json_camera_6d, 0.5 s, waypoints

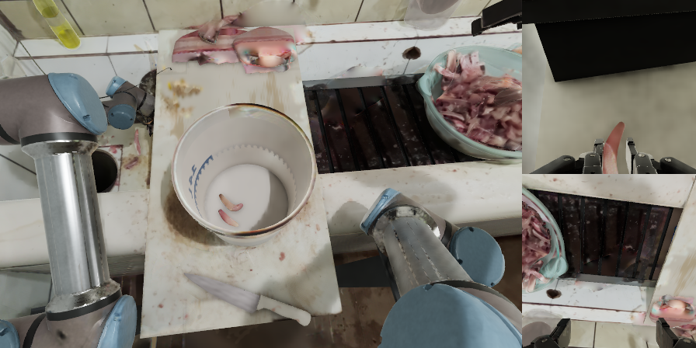R 416 -263 492, -13 -11 98, -98 17 -11, 87. L -284 -182 1126, 67 36 65, -13 92 -38, 26. Camera 758, 5 -38 -92
{"right": {"position": [0.416, -0.263, 0.492], "rotation": [0.160, 0.979, 0.129, -0.978, 0.175, -0.115], "gripper": 0.087}, "left": {"position": [-0.284, -0.182, 1.126], "rotation": [0.732, -0.168, -0.661, -0.129, 0.918, -0.376], "gripper": 0.026}}

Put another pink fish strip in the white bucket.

{"right": {"position": [0.416, -0.263, 0.492], "rotation": [0.160, 0.979, 0.129, -0.978, 0.175, -0.115], "gripper": 0.087}, "left": {"position": [-0.367, -0.155, 1.068], "rotation": [0.766, -0.165, -0.621, -0.153, 0.891, -0.426], "gripper": 0.025}}
